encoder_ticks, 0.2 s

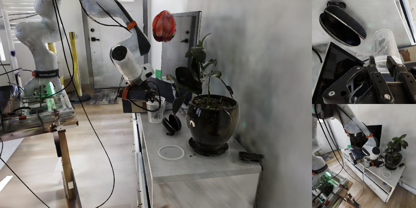R joints -58 32 7 -118 61 138 -141, 447 -372 183, 52 34 -78, -60 80 -5, 28. Camera -1 -1367 567, 41 84 -35, 90 -44 0
1393,2408,2128,700,2742,3619,445,28

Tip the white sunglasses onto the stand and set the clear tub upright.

1356,2348,2208,541,2970,3609,269,28
